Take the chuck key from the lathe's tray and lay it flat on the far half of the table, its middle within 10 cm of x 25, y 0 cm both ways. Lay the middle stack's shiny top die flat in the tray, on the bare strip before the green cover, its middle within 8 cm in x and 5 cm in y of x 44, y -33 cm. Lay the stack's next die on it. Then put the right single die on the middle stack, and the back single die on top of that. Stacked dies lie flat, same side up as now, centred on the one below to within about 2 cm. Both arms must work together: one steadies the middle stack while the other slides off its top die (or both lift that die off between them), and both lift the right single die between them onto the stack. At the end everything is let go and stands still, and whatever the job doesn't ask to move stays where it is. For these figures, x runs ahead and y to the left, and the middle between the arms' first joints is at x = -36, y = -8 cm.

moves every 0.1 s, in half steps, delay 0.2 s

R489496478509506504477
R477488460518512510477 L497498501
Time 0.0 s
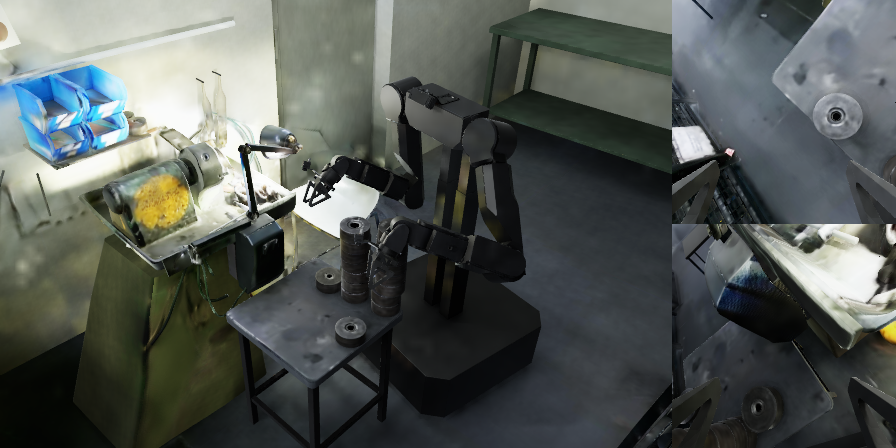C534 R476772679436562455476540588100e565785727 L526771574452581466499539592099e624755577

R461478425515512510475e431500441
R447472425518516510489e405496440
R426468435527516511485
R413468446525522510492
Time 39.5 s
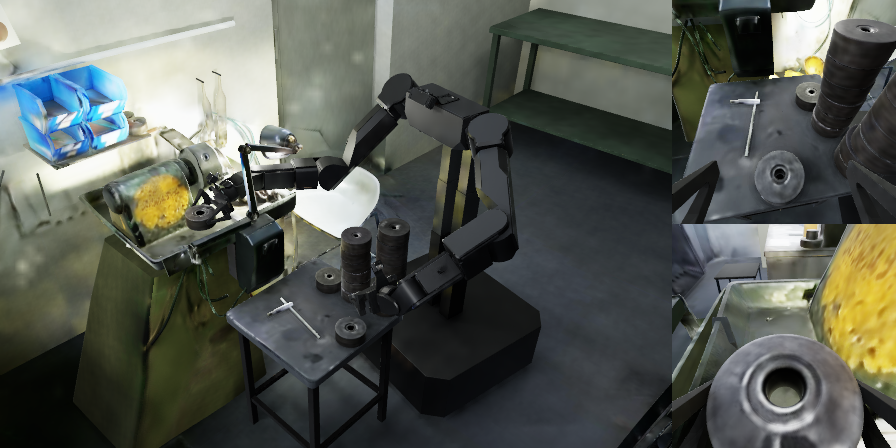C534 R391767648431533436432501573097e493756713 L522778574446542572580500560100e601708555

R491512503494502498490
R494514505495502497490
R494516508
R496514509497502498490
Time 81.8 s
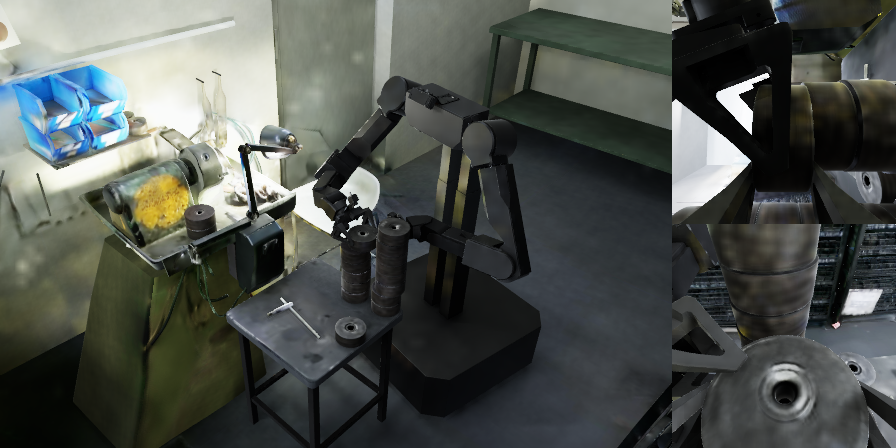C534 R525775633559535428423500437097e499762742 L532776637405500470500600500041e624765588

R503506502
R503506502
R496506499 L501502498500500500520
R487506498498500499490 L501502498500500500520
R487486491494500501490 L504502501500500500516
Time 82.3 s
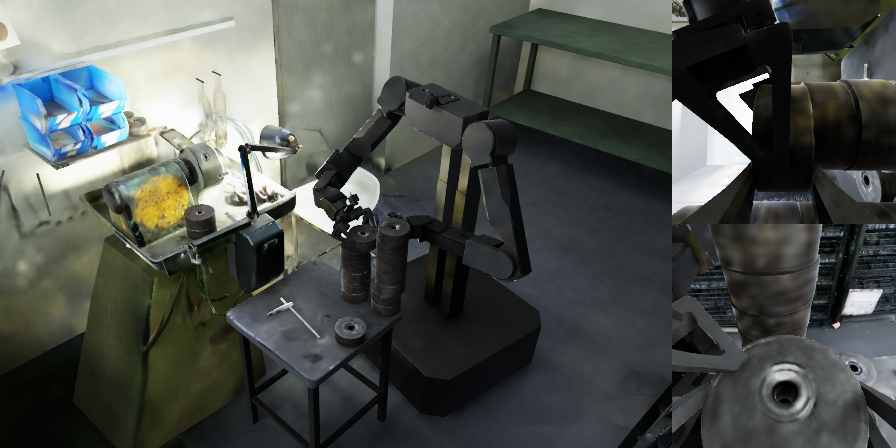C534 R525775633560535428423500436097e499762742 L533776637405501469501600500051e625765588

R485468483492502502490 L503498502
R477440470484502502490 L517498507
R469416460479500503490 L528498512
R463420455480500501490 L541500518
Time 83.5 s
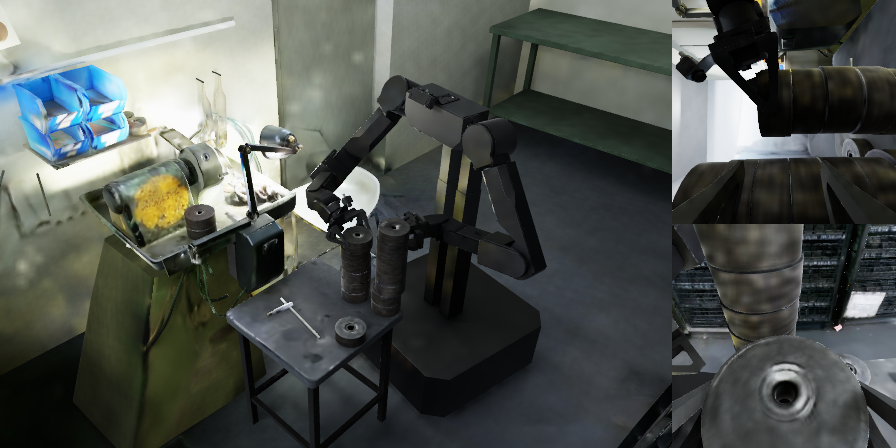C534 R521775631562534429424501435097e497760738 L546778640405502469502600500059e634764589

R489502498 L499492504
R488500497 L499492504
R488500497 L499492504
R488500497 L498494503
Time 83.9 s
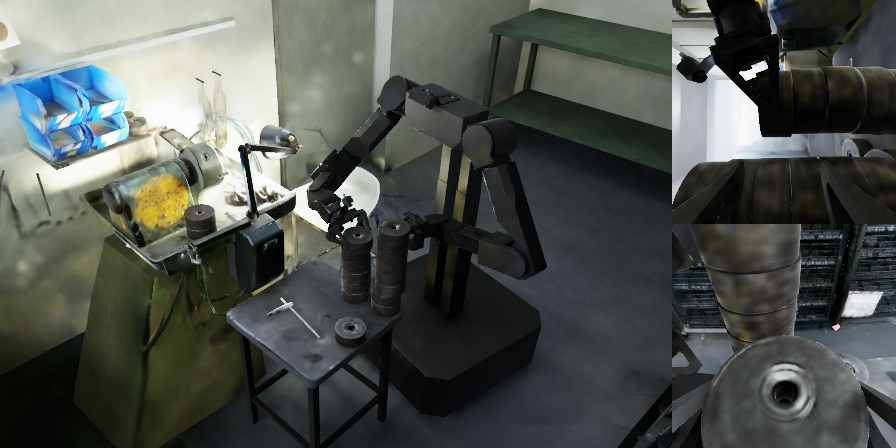C534 R521775631561534428424501435097e497760738 L547777640405501469502600500059e634764589

R489500498 L499496502
R492500497
R495500497
R495500497
R498500511500502500514
R501500523500502500505
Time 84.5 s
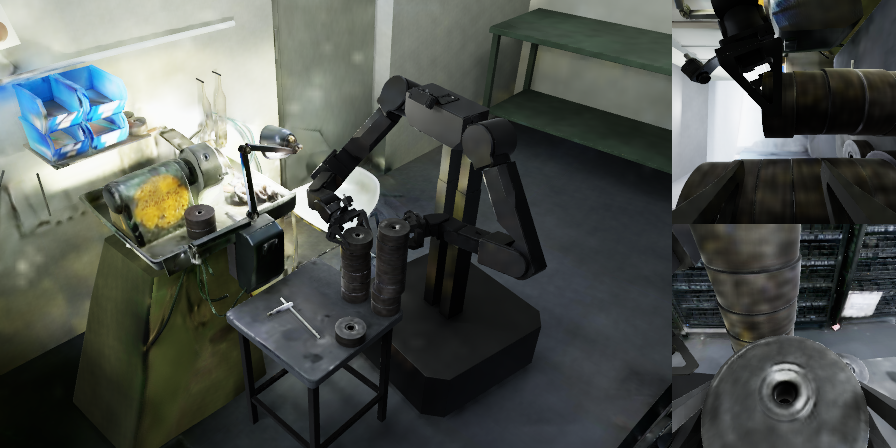C534 R521775630561534428424500435097e497761739 L547777641405501469501600500059e634764589

R502500508
R497496493
R495492489
R496492492
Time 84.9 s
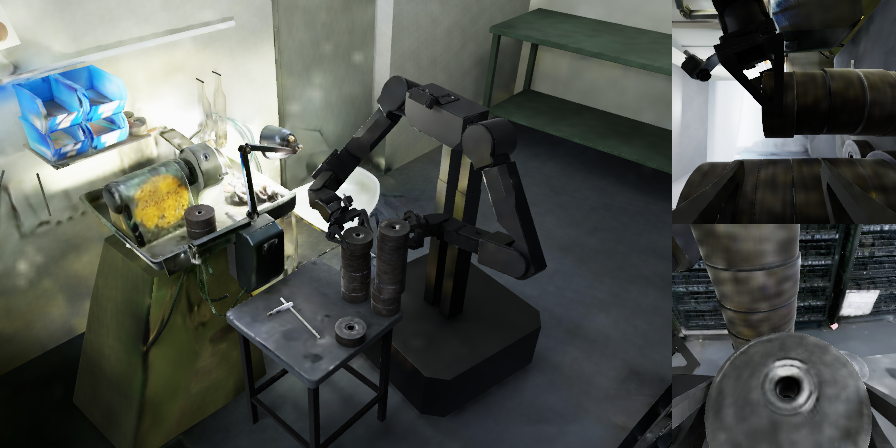C534 R521776632559534427422501437101e498761740 L547777641405501469501600500059e634764589

R497494493
R497494493
R497494493
R497494493
R496494495
R496492495
R498496499
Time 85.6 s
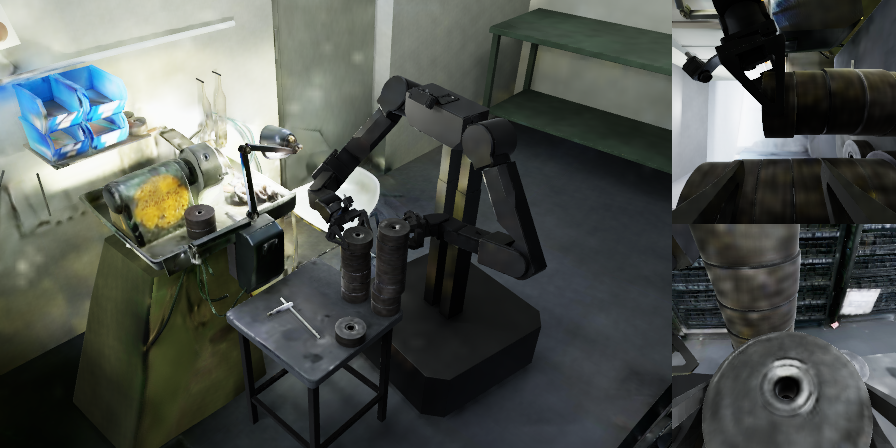C534 R521775631560535428423501437101e498761740 L547777641405501469501600500059e634764589

hold
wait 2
R492494509 L532516474506504487500
R483488518 L566534446512506475500
R476486527 L587544419508506467500
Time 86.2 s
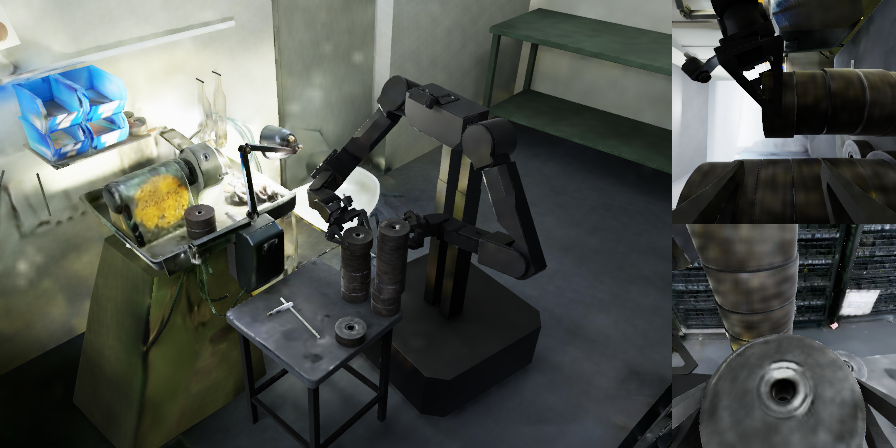C534 R521775631560534428423501436101e497760740 L548777640404504471503600504059e637760586

R470486537502504504500 L585546422512508465500
R473484564501512503500 L566540417514506466500
R479478585498520503500 L554540406511506466500
R489482609499524502500 L527538400510506468500
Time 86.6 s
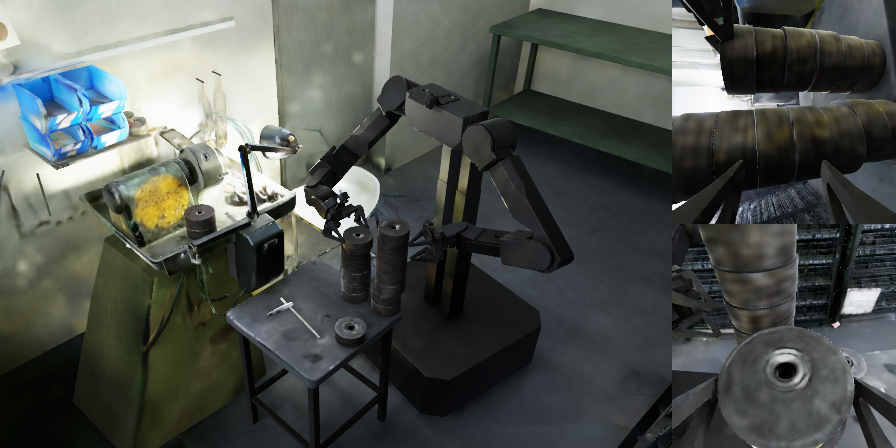C534 R516772636558535426421501439101e497758748 L564787624407531478528595514059e646743574

R496486616500522500500 L503536389509506470500
R498476603497520501500 L482534388508506471500
R494478590498520503500 L475538381507504468500
R501482573498514503500 L457530379506504473509
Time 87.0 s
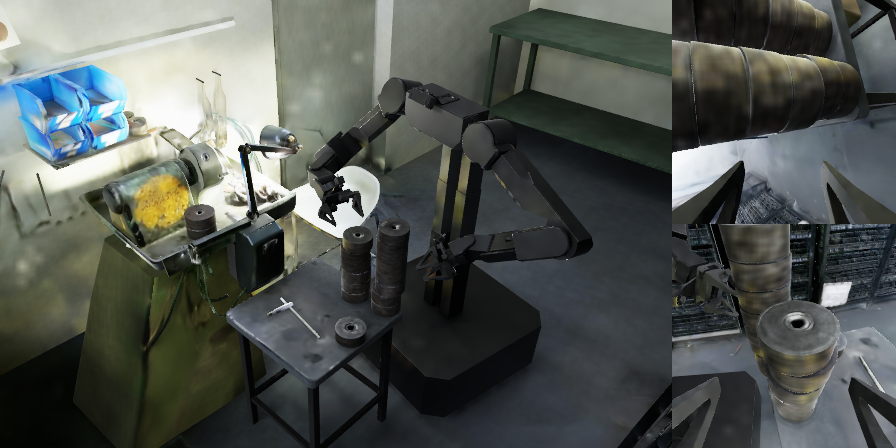C534 R511769656544534417411502454101e503753769 L568797608418556491553581524059e648725565

R503488563501510503500 L450528374506502473509
R498492545502508504500 L445530378508500471512
R500494536502506504500 L440528382506500473508
R503494521e518494520 L422528401508500474529
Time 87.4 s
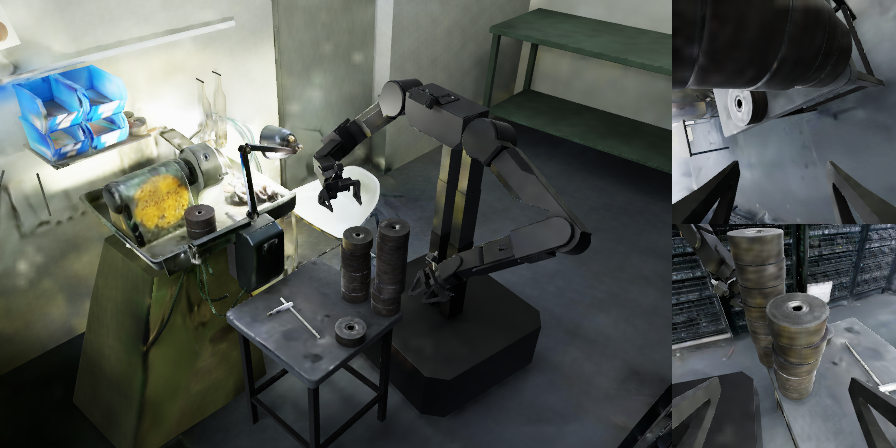C534 R510767668535533412407502463101e509747783 L561805586436577504575560529072e641718561

R505500513e512500511 L412530416509498472526
R504498505 L400526434510496471514
R507500505 L396524443509496470500
R507500505 L392522456508496471500e368536505
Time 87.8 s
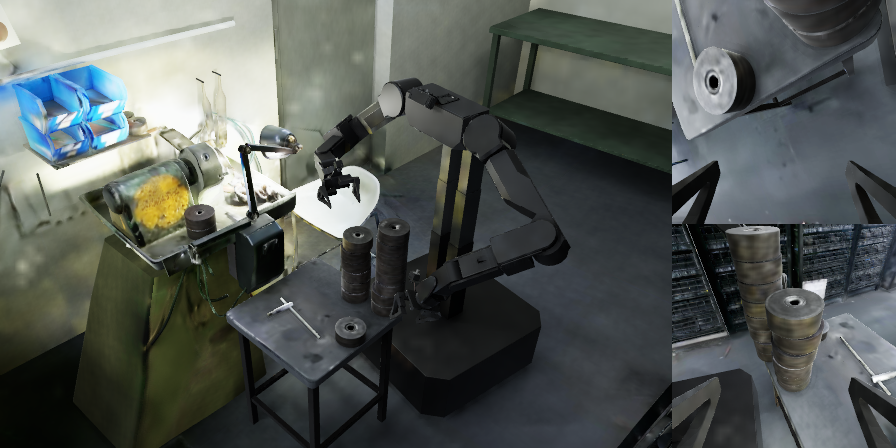C534 R509766670534533412406501465101e511746785 L546812575457589513587537532099e624721559

R507500505 L395524462509494470500e357530514
R505500503 L405522472509490472500
L414516470504492473500
L438514477503494478500
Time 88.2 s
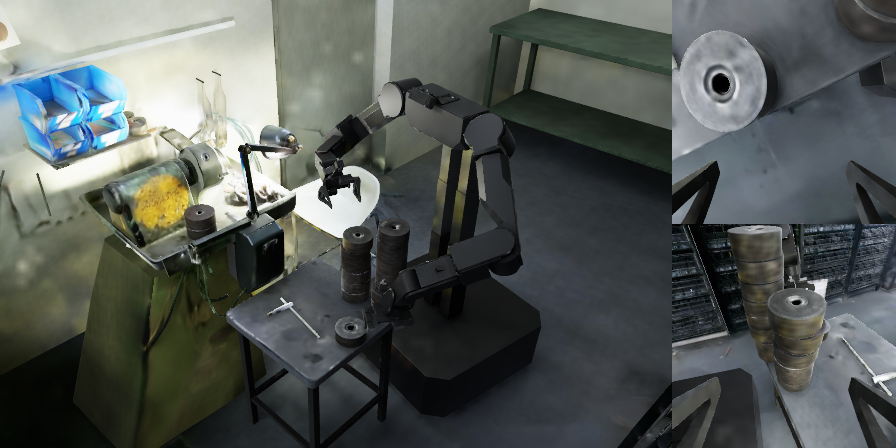C534 R510766670534533412407501464101e511746786 L530817572476595520593517533099e603726560

L452518482504492481500
L470514484501494484500
L474508482498494489500
L485500487
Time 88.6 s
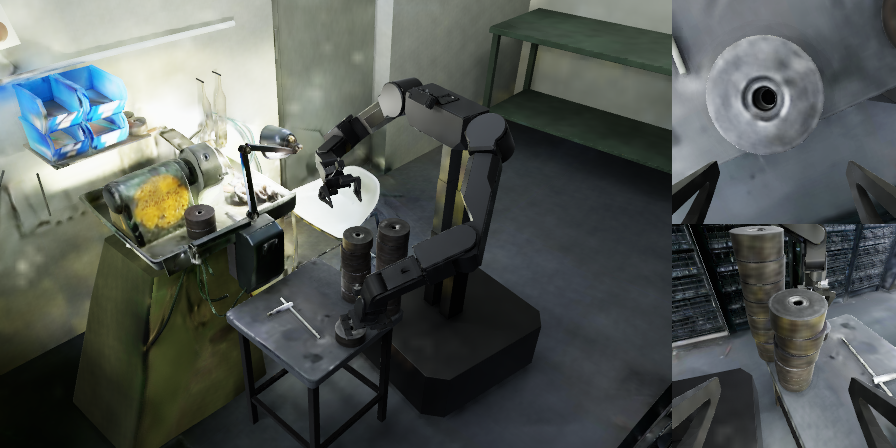C534 R511766670534533412407501464101e511746786 L520820571489597523594502535099e583726565

L492498490
L497498493
L498498496
L498498496
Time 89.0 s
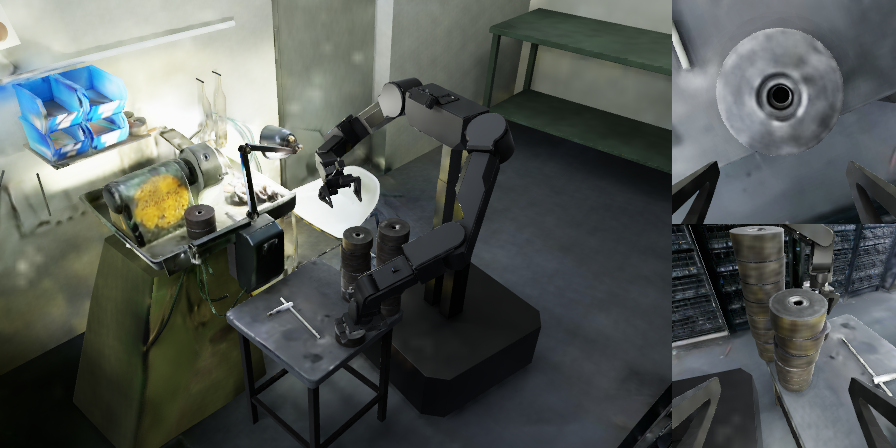C534 R511766670534533412407501464101e511746786 L519820570491597523593500537099e578726567

L498498496
L497498498
L496498499
L496498499
L496498502
hold
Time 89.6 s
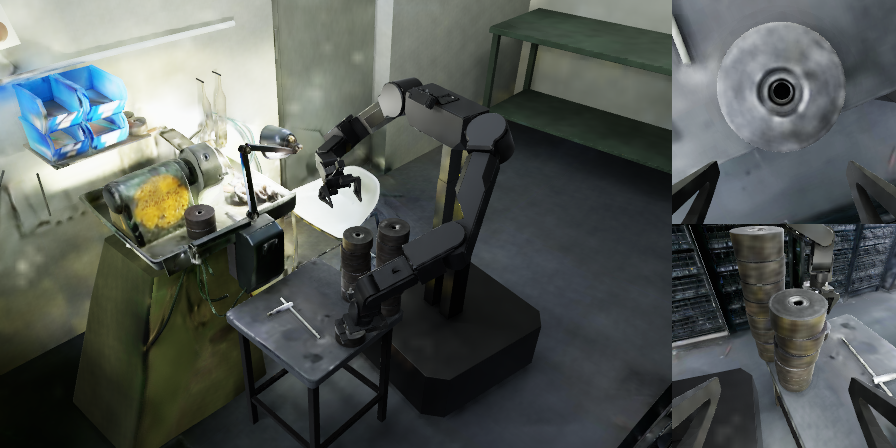C534 R511766670534533412407501464101e511746786 L519820569491597523593500537099e578726567

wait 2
L490526522
L482550544
L481550560
L497546561
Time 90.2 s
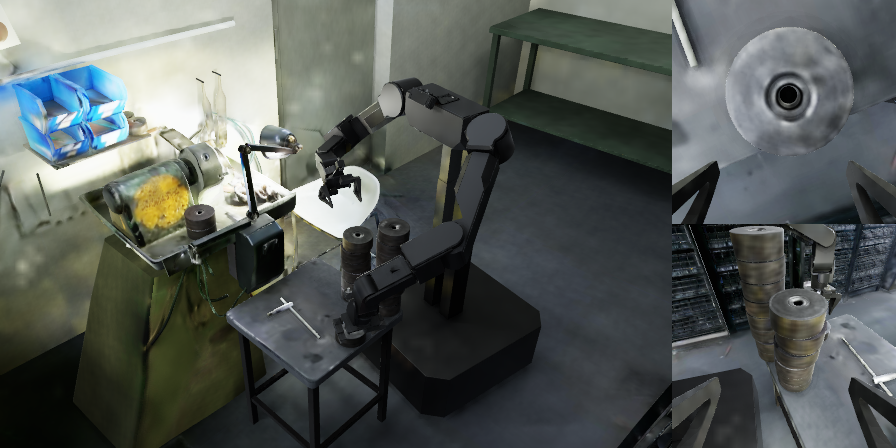C534 R511766670534533412407501464101e511746786 L514822572488597522593503537099e576727568

L500500500500500500500
L500500500500500500500
L502498489
L506502495
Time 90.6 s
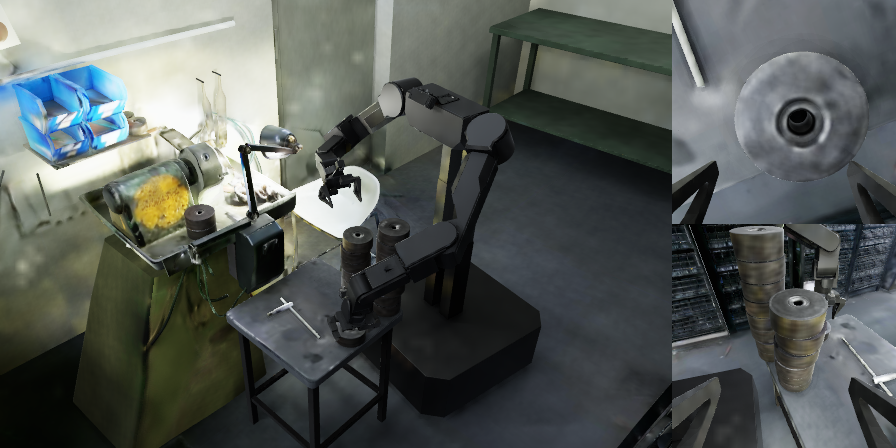C534 R511766670534533412407501464101e511746786 L514822573490597520593502537101e574728570

L505502496
L505502496
L505502496
L511504498
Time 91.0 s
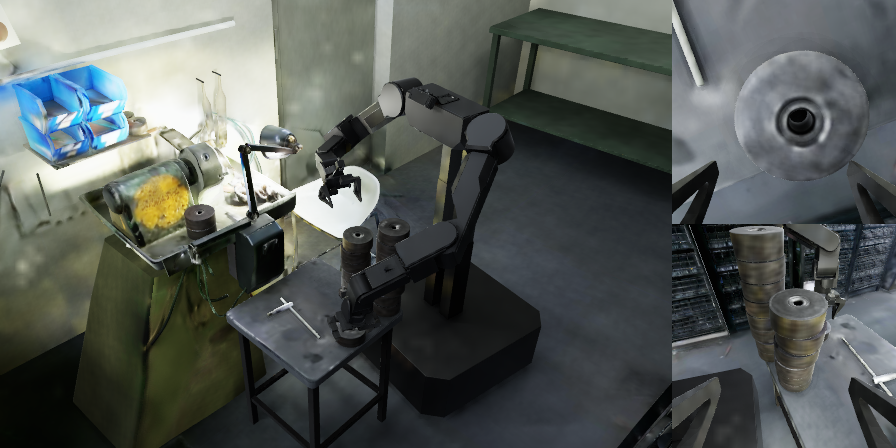C534 R511766670534533412407501464101e511746786 L514822573490597521593502537101e574728570

L516506498501500498500
L519508501
L521508497503500499500
L523508499
L520516499
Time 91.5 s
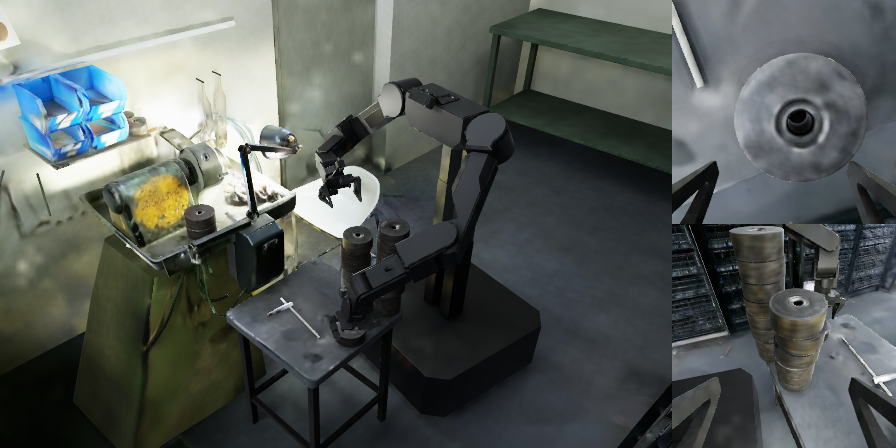C534 R511766670534533412407501464101e511746786 L514822573489597522593502537101e574728570

L516522501502500497500
L515526503
L513524499
L508522510
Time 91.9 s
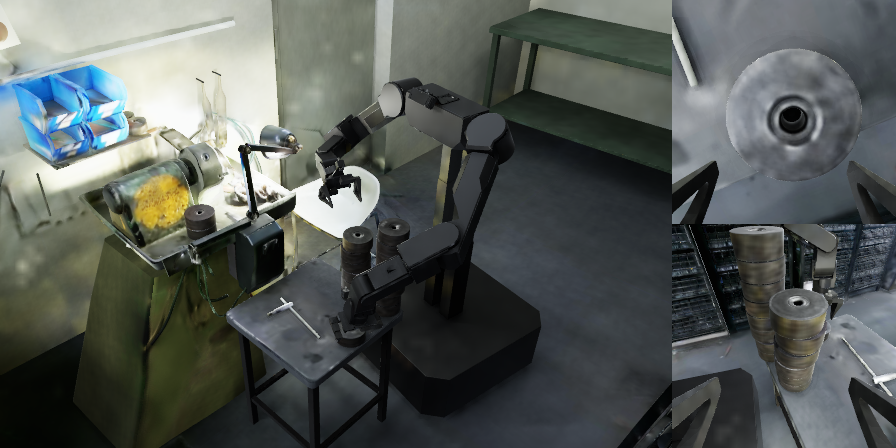C534 R511766670534533412407501464101e511746786 L515823572490597522593502537101e575728570

L507522512
L505524513
L508520510
L508516506
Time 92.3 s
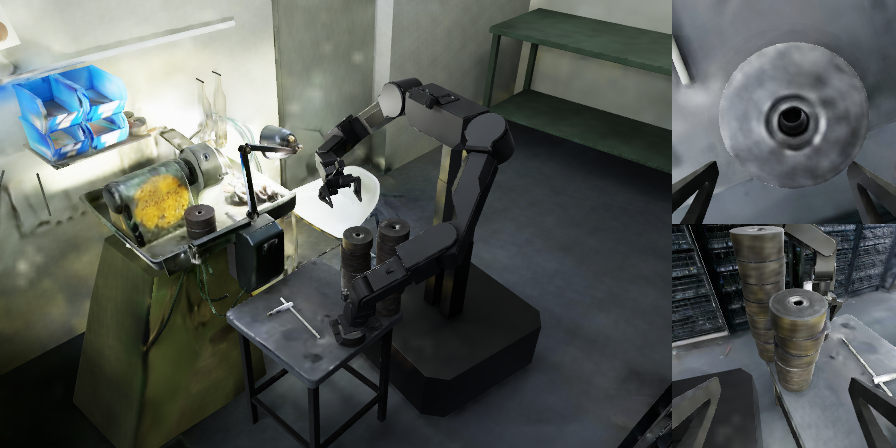C534 R511766670534533412407501464101e511746786 L515826574490597522593502537101e574729571

L509512504
L508510503
L508510506
L508510506
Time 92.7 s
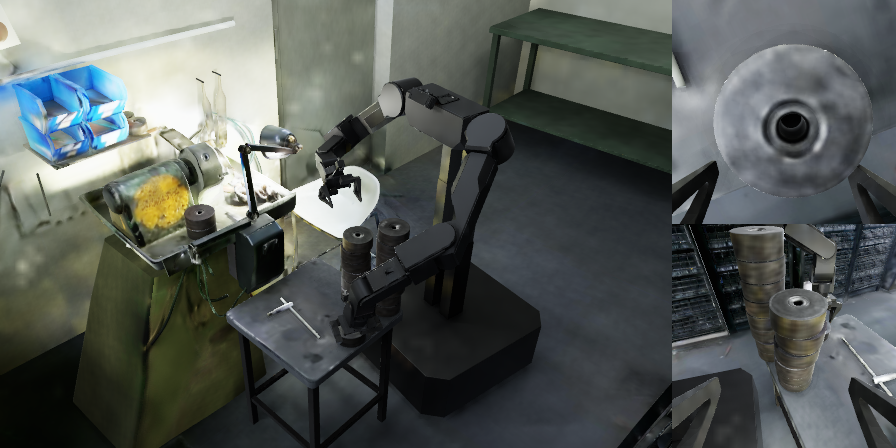C534 R511766670534533412407501464101e511746786 L515827574490597522593501537101e574730571

L507508505
L503504502
hold
hold
L497504512
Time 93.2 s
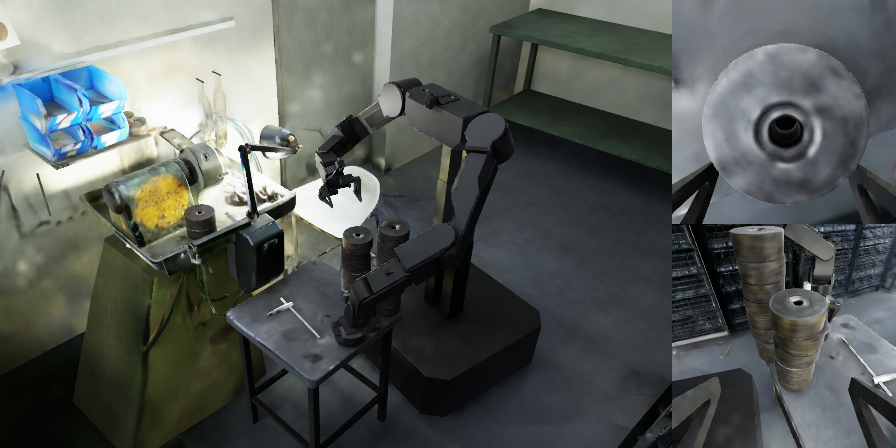C534 R511766670534533412407501464101e511746786 L516828574491597522593501537101e574731572

L494506523
L490504537
L486502539
L480496537505500503500
L480494537505500503500
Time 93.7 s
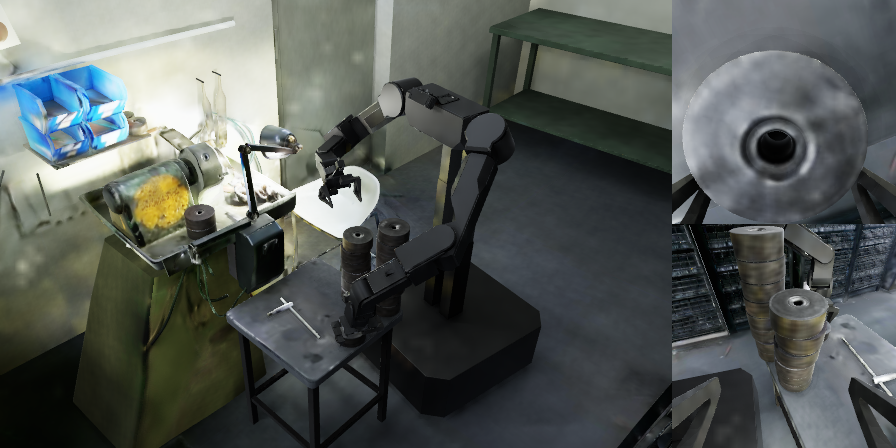C534 R511766670534533412407501464101e511746786 L516830577492598520593499537101e573732573

L485494529
L490494522
L492496516
L493496514
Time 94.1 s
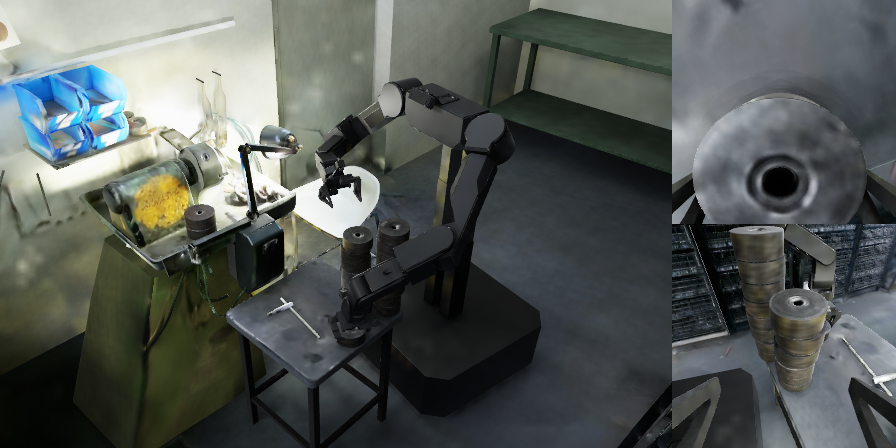C534 R511766670534533412407501464101e511746786 L514829581492597521593500538101e573733574

L494496513
L493496510
L493494510
L494496508
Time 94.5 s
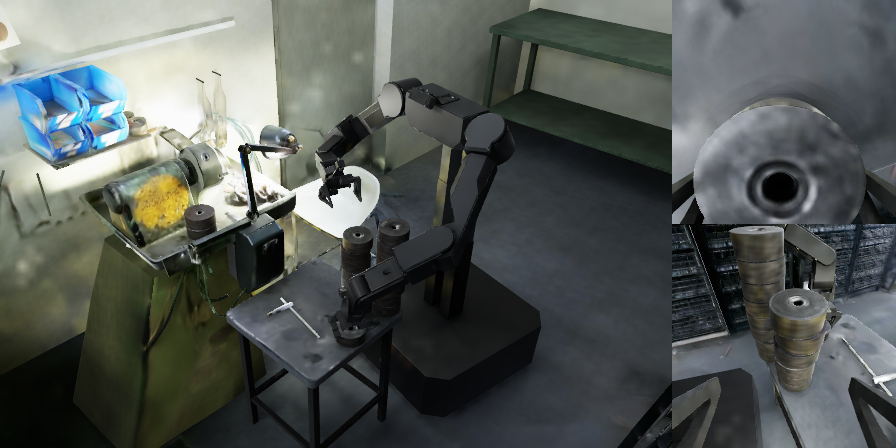C534 R511766670534533412407501464101e511746786 L514829582492597521593500538101e573734574

L495496507
hold
hold
hold
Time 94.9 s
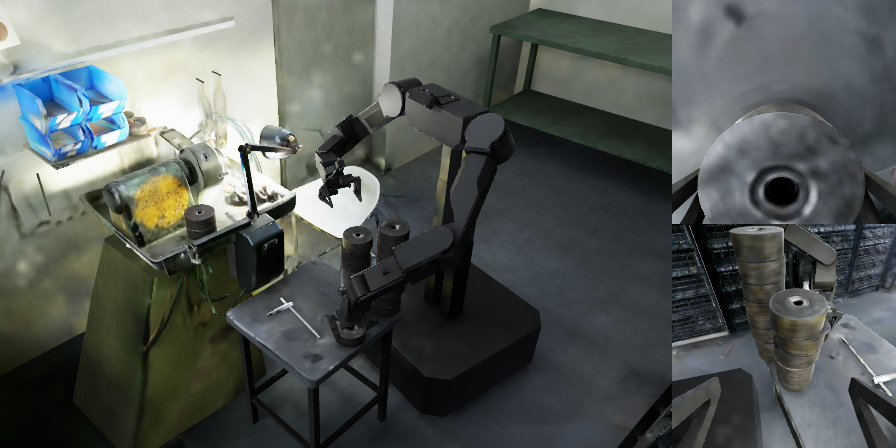C534 R511766670534533412407501464101e511746786 L513829583491597522593500537101e573734574

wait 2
L500500500500500500475
L500500500500500500475
L502500501500500500479
L500500500500500500479
L502500501502500501479
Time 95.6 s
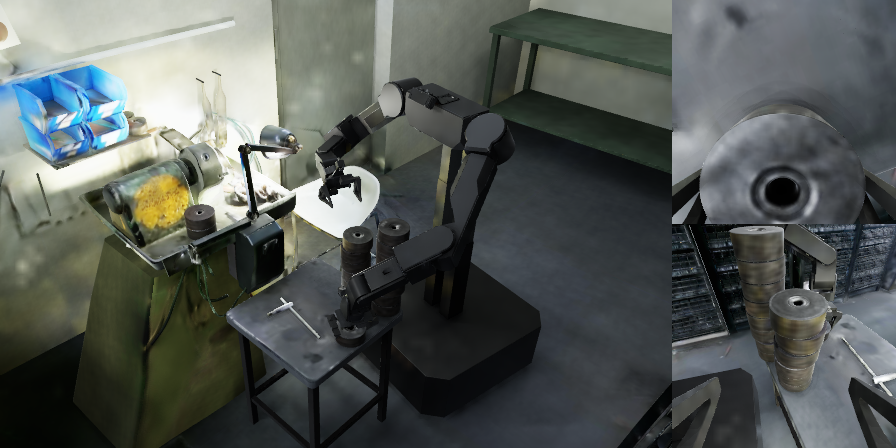C534 R511766670534533412407501464101e511746786 L513829583491597522593500538098e574734573

L488472497501500503490
L476446493500500507490
L465418495500502510490
L444392486502500516490
L415352483500496524490
L396318485497496529490
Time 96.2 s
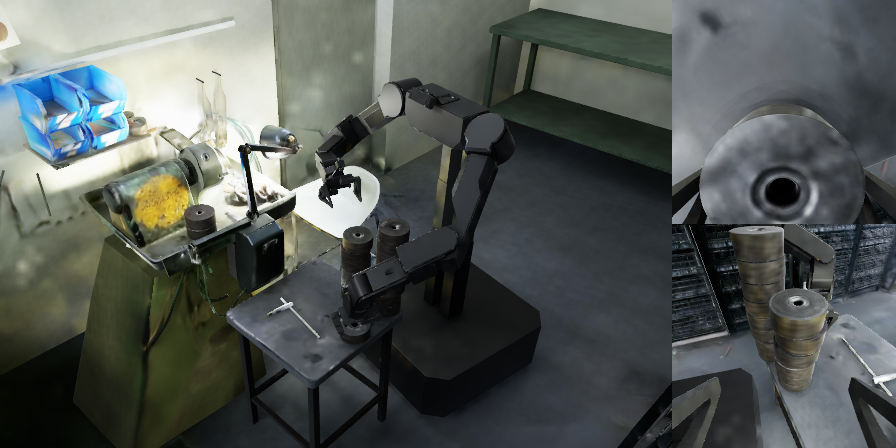C534 R511766670534533412407501464101e511746786 L518827586496597523593495536098e576733572

L394304496499498530490
L405312505499496526490
L422328515500496522490
L434338515500498522490
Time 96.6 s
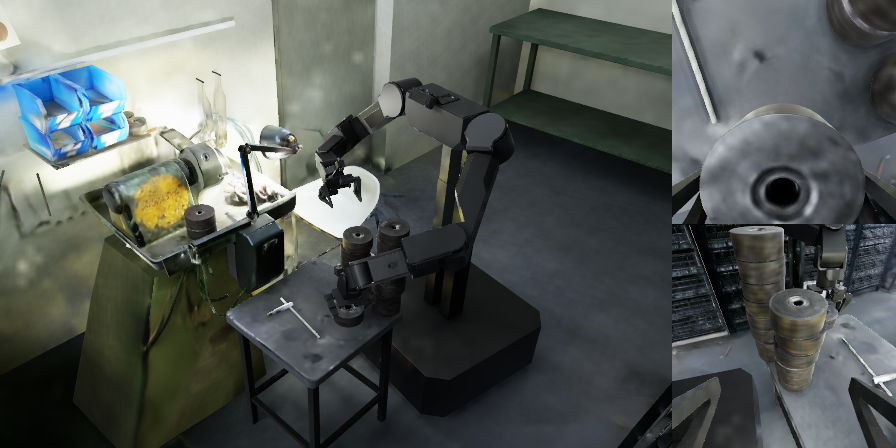C534 R511766670534533412407501464101e511746786 L508802588490597523591499542098e579727567

L442344514499496519490
L444344511496494517490
L449352514494496515490
L455360520498496513490
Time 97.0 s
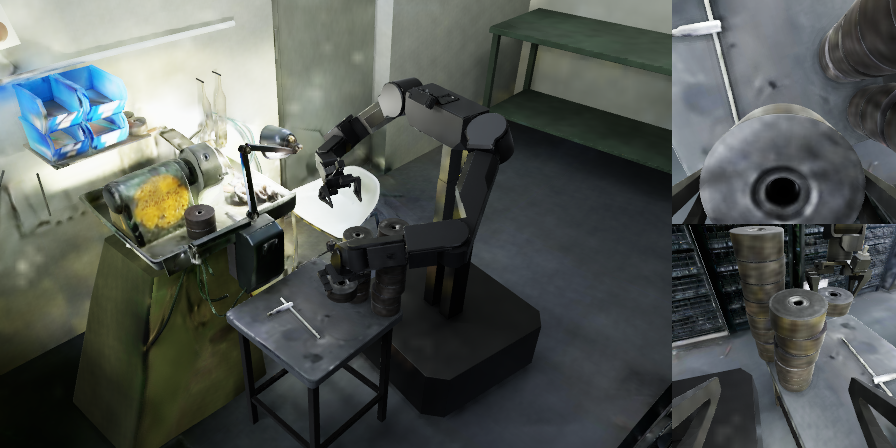C534 R511766670534533412407501464101e511746786 L505786594490597523588498547098e579720565

L460366523499498512490
L461368522498496511490
L458366520495494511490
L457364521497496512490
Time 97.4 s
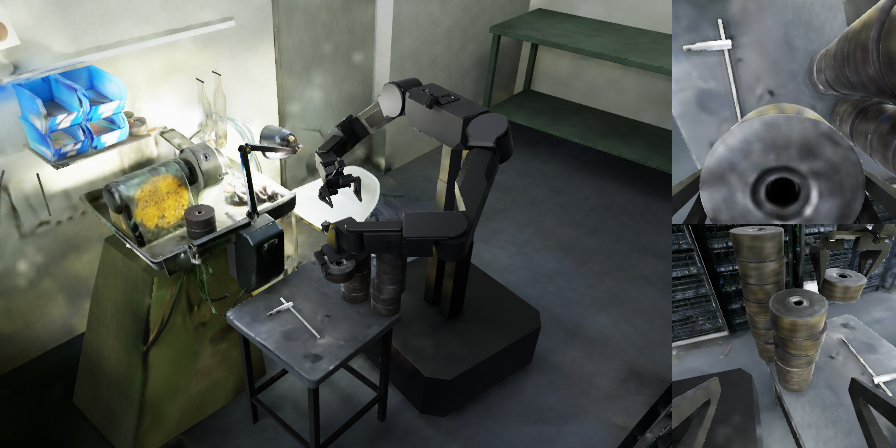C534 R511766670534533412407501464101e511746786 L504774599494597522585493552098e577713564

L459386513497500515490
L461414507498504518490e488440497
L469434503499502516490e492452497
L472436495497502515490
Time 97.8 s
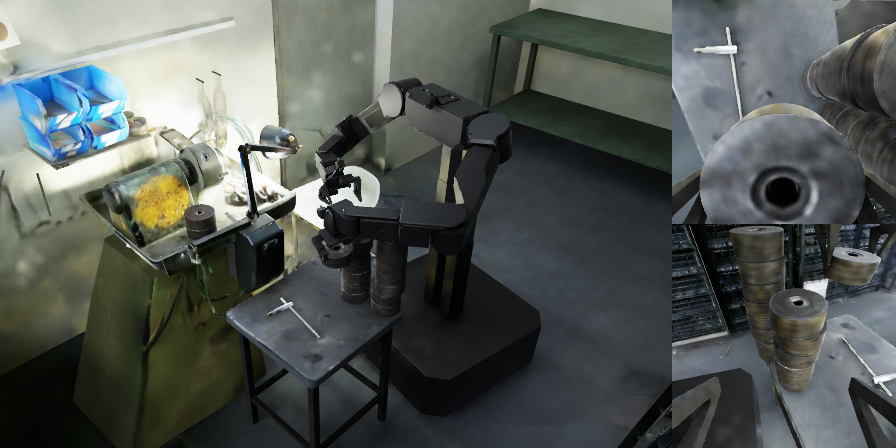C534 R511766670534533412407501464101e511746786 L502767602495598521584493553098e575708564

L467428495499502516490
L466426494499500516490
L469436496500498514490
L480458501500500510490
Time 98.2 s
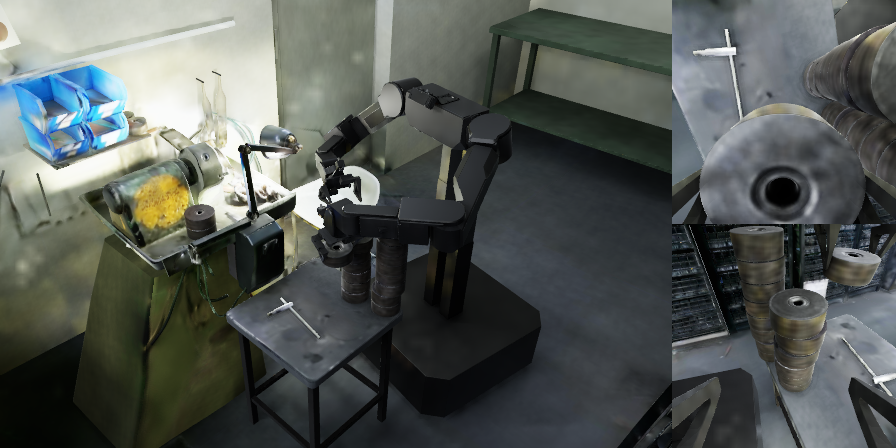C534 R511766670534533412407501464101e511746786 L500762601492598520585496553098e574705564

L492482504
L496490502
L494490501
L496490499
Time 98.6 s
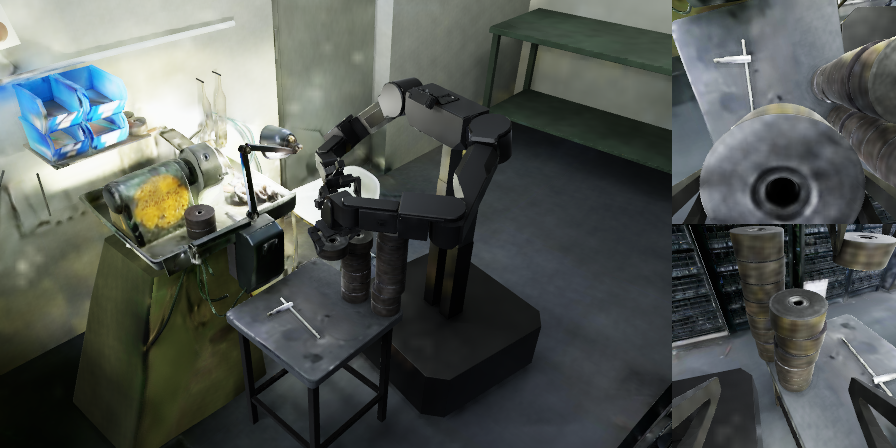C534 R511766670534533412407501464101e511746786 L499759601489597520585498553098e574703563

L496490499
L496492499
L497496501
hold
hold
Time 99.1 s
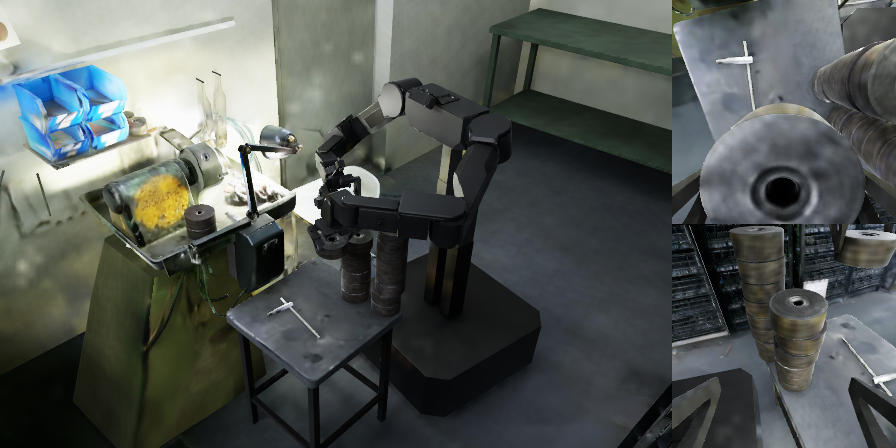C534 R511766670534533412407501464101e511746786 L499758601489597520585499553098e575703563

hold
L515502527502496501490
L530506552502492501490
L537510549e512490493
L546520550501502496490e509488494
L549524538495492494490
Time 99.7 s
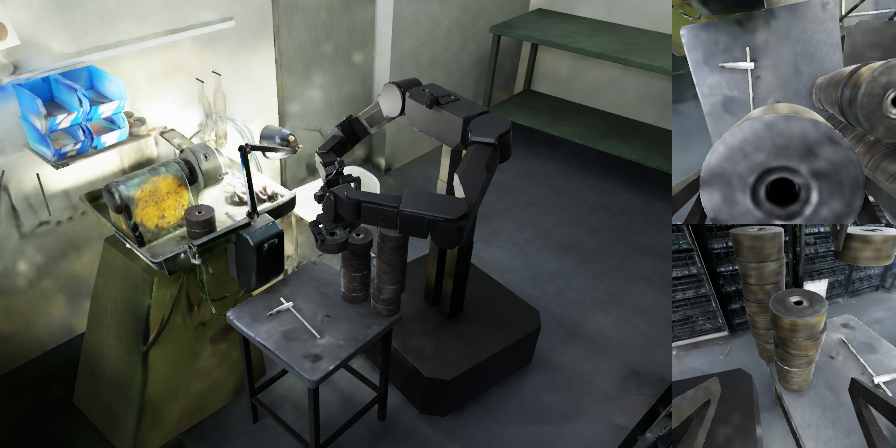C534 R511766670534533412407501464101e511746786 L501757611486596522583499556098e576702563

L536514525
L541516540499500497490
L545524548501494496490e503498499
L541526540e500490500
